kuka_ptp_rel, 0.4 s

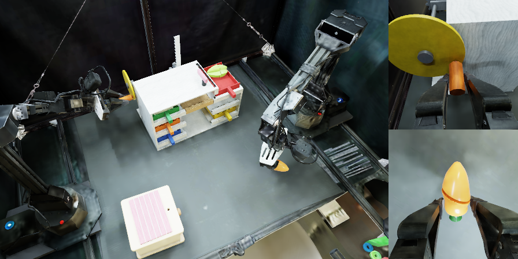R joints 19 0 34 16 62 -114, -141 -216 68, -20 -19 -96, -58 81 -4, 35. L joints 69 1 44 89 -59 -48, 272 167 157, 6 -94 -35, -100 -6 -1, 20. Camera -447 227 889, 54 -25 -80, -43 -90 0

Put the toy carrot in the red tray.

R: PTP_REL {A1 -6.81, A2 -4.34, A3 -1.74, A4 -1.60, A5 5.94, A6 12.17}
R: GRIP(27.2)
L: GRIP(13.4)
